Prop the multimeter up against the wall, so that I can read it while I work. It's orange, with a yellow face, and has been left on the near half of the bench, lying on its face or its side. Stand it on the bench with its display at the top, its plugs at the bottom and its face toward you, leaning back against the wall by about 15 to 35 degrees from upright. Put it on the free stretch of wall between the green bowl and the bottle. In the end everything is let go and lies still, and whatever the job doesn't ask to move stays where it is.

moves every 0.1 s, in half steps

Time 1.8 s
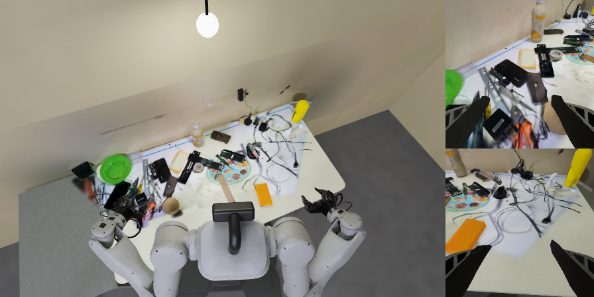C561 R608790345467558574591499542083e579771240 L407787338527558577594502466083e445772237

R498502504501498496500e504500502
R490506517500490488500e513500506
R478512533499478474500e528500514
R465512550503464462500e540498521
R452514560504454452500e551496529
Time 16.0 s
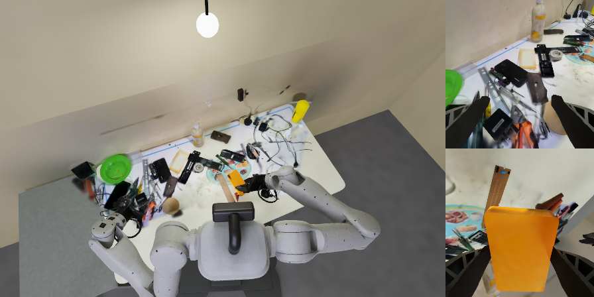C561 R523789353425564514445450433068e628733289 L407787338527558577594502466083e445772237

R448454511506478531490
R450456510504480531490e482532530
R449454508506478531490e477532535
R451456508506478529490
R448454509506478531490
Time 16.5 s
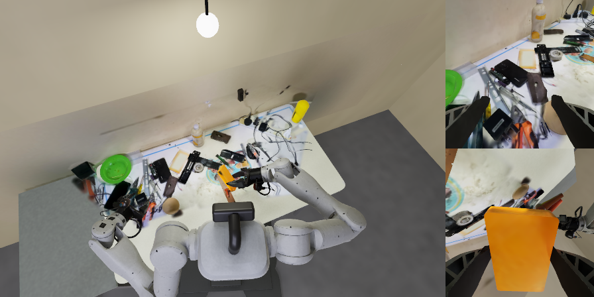C561 R508776354407537497480442421068e622744298 L407787338527558577594502466083e445772237

R450454510506478531490
R451454508504480531490
R449454508504480531490
R451458508506478529490
R453458508507478527490
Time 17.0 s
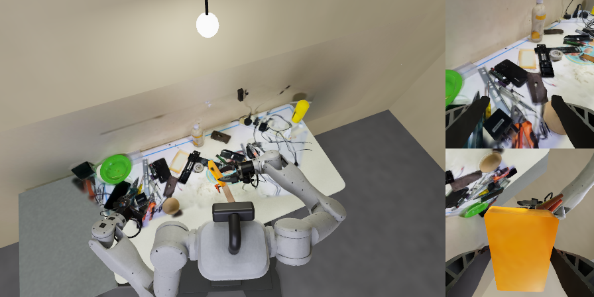C561 R495764355403510478513444418068e611754309 L407787338527558577594502466083e445772237

R465470508503486521490
R477480507502492512490
R490492503501496506490
R496494501
hold
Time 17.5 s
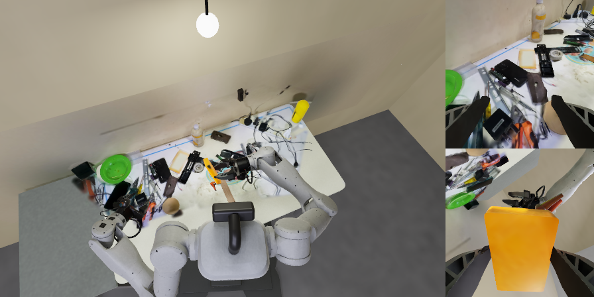C561 R491761356404503472522447418068e605756314 L407787338527558577594502466083e445772237

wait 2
L507496507502502498500e498500502
L525488523507508495500e489500505
L551476545511518489500e479500509
L577464560516526484500e470500516
L598452567521530478500e463500521
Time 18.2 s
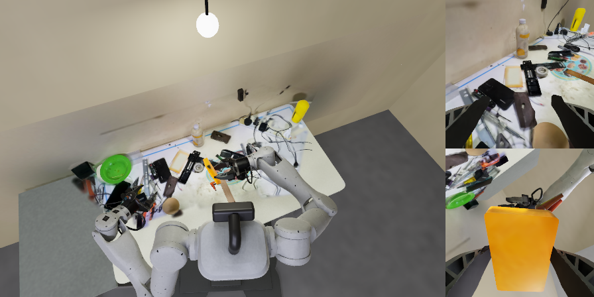C561 R491760356404503472522447418068e605756314 L420781348543547577588497453083e440772239

L615444565522536473500e457498523
L628442557518540468500e450494528
L633440545515540464500e448492530
L631440531511538461500e448488532
L625444516505538460500e448486532
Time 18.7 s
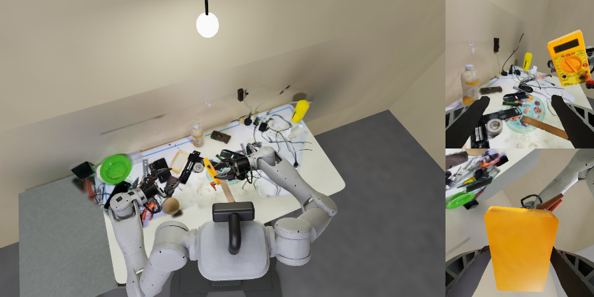C561 R491760356404503472522447418068e605756314 L453764359578515561563480425083e429770246

L614452505497536461500e449484534
L599460499491532463500e452482532
L586470493486528464500e456480531
L570480491484524470500e460480527
L555488493483520476500e467482524
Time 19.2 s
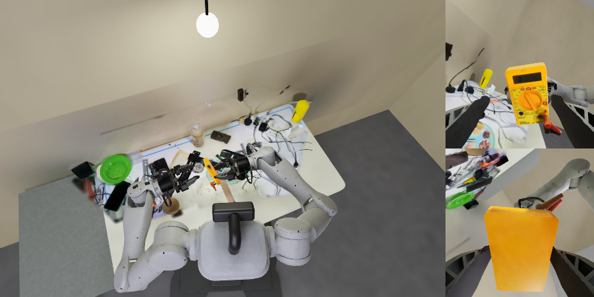C561 R491760356404503472522447418068e605756314 L476755358591491540532456416083e418766253

L541492495484514480500e473484521
L527498495488510486500e480486514
L514502498493506493500e487492508
L506502501e495496505
hold
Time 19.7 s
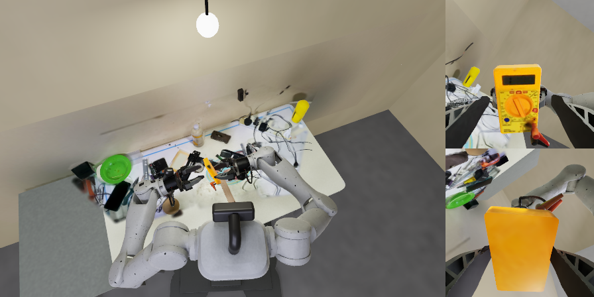C561 R491760356404503472522447418068e605756314 L481754357593485535522447418083e414763256

hold
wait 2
L506498503
L513498506
L517496506
L517494506
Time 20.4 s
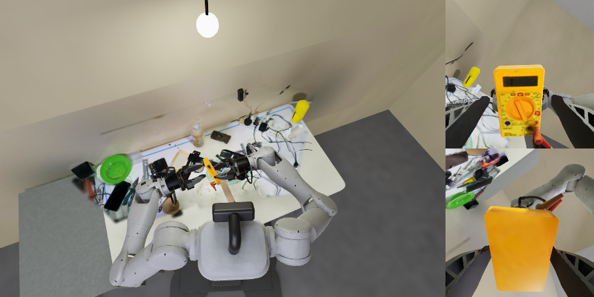C561 R491760356404503472522447418068e605756314 L483754359593485535522447418083e414764257

L518494504
L516496504
L514498504
L512496504
L512496502
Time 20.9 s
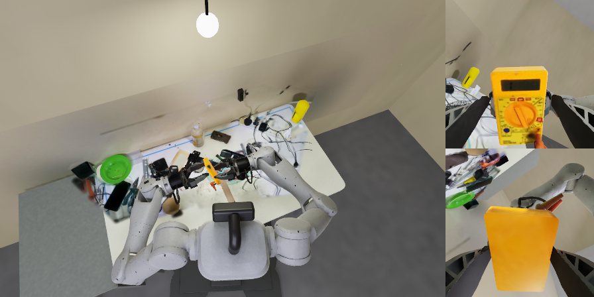C561 R491760356404503472522447418068e605756314 L487753360593485535522447418083e415765258

L510498501
L508498501
L508498501
L510498501
L510498501
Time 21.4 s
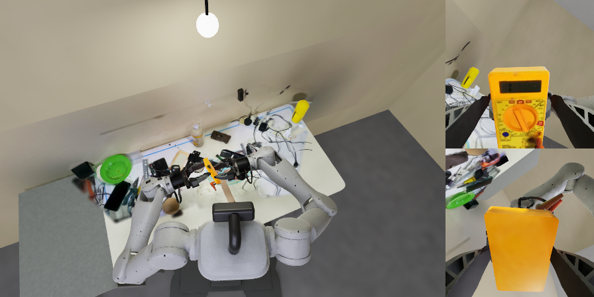C561 R491760356404503472522447418068e605756314 L488753360593485535522447418083e416766259

L508496503
L508496503
L508498501
L508498501
L508498501
